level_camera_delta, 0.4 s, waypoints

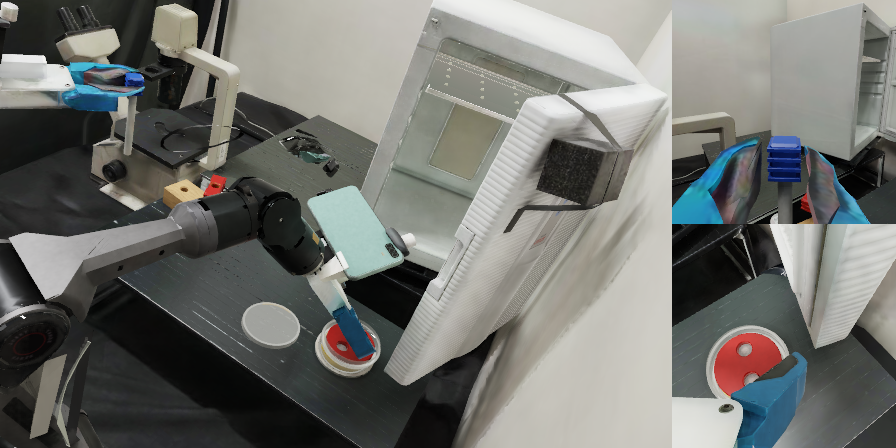R 192 557 573, 63 73 27, 38 1 -92, 111. L -213 386 810, 87 -11 48, 48 0 -88, 24. Camera 775, 17 56 81, 96 -29 0

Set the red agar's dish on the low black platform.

R511532497500500499501 L500500500500500500495
